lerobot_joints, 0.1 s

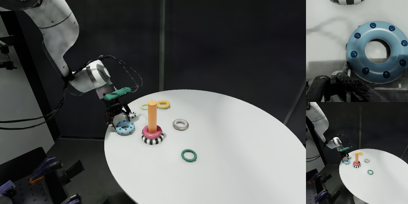R joints 16 34 4 -118 -46 133 -34, 521 99 9, 2 -50 -86, -100 -5 1, 86. Camera 193 -485 512, 60 64 -49, 72 -69 -2
{"j1.pos": 16.0, "j2.pos": 34.2, "j3.pos": 4.2, "j4.pos": -118.3, "j5.pos": -45.9, "j6.pos": 133.0, "j7.pos": -34.4, "grip.pos": 98}

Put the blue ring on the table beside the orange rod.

{"j1.pos": 16.0, "j2.pos": 34.1, "j3.pos": 4.2, "j4.pos": -118.2, "j5.pos": -45.8, "j6.pos": 132.9, "j7.pos": -34.5, "grip.pos": 100}
